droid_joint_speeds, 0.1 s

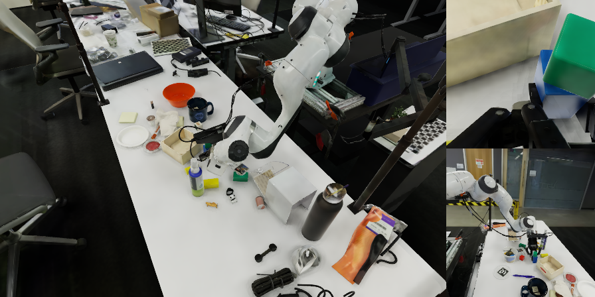R joints 52 75 -35 -79 -3 123 -55, 613 118 20, 1 -71 -71, -100 -3 1, 30. Camera 907 817 848, -32 -61 -73, -88 47 0

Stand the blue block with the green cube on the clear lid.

[0.08, -0.20, -0.04, -0.22, -0.03, 0.04, -0.04, 1.00]
